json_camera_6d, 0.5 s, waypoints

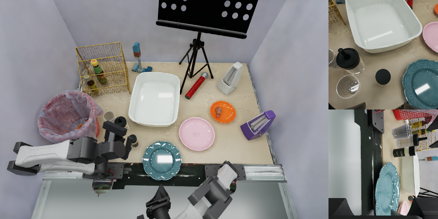R -11 362 819, -39 -52 76, 4 -83 -55, 30. L -187 170 822, 33 -20 92, 90 35 -25, 69. Camera 954, 0 -49 -87
{"right": {"position": [-0.011, 0.362, 0.819], "rotation": [-0.922, 0.184, -0.342, 0.037, -0.835, -0.550], "gripper": 0.030}, "left": {"position": [-0.187, 0.170, 0.822], "rotation": [0.272, -0.917, -0.293, 0.903, 0.348, -0.253], "gripper": 0.069}}

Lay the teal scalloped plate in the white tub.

{"right": {"position": [-0.011, 0.362, 0.836], "rotation": [-0.921, 0.226, -0.318, 0.000, -0.815, -0.580], "gripper": 0.031}, "left": {"position": [-0.185, 0.175, 0.842], "rotation": [0.299, -0.910, -0.288, 0.900, 0.369, -0.231], "gripper": 0.069}}
